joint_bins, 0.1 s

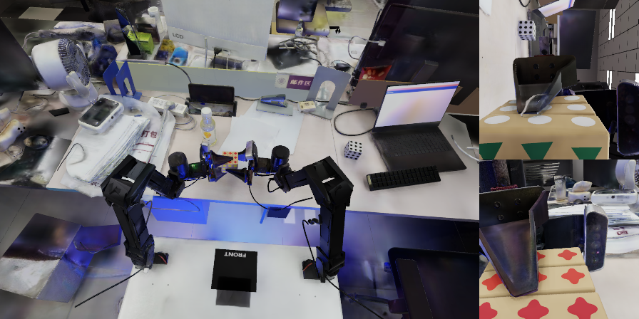R joints 28 115 49 64 -60 2, 322 39 153, 3 100 -1, 100 -3 -7, 57. L joints -21 100 30 71 51 -89, 317 39 159, 32 -95 -2, 2 -1 100, 57. Camera -182 0 941, 55 0 -83, 5 -100 3

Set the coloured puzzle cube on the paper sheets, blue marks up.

128 128 128 128 128 128 47 128 128 128 128 128 128 67
